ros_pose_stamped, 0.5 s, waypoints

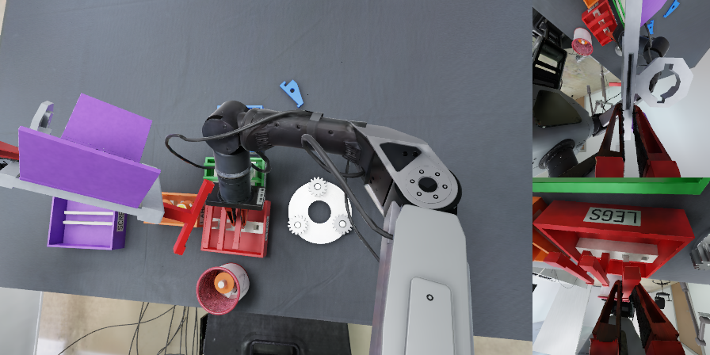R 288 -36 84, -63 14 -76, -8 -99 -11, 12. L 344 85 441, -18 -67 -72, 86 -46 21, 12. Camera 297 -210 676, 13 19 -97, 1 -98 -19
right_pose: {position: {x: 0.2883, y: -0.0362, z: 0.0841}, orientation: {x: -0.939, y: 0.022, z: 0.337, w: 0.065}}
right_gripper: {position: 0.0121}
left_pose: {position: {x: 0.3441, y: 0.0853, z: 0.4407}, orientation: {x: 0.815, y: 0.444, z: -0.259, w: 0.267}}
left_gripper: {position: 0.0119}

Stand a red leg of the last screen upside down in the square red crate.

right_pose: {position: {x: 0.2853, y: -0.0328, z: 0.0794}, orientation: {x: -0.953, y: 0.032, z: 0.300, w: 0.029}}
right_gripper: {position: 0.0000}
left_pose: {position: {x: 0.3442, y: 0.0851, z: 0.4409}, orientation: {x: 0.815, y: 0.444, z: -0.259, w: 0.267}}
left_gripper: {position: 0.0000}
